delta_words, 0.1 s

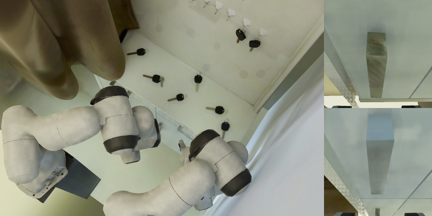R 82 1702 349, -33 0 94, 0 100 0, 42. L -197 1699 544, -25 0 97, 0 100 0, 42. Camera 1781, 0 96 29, 100 0 0

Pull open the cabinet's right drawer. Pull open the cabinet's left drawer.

R right 3 away 11 tipaway 0 close 1 L right 3 away 11 tipaway 0
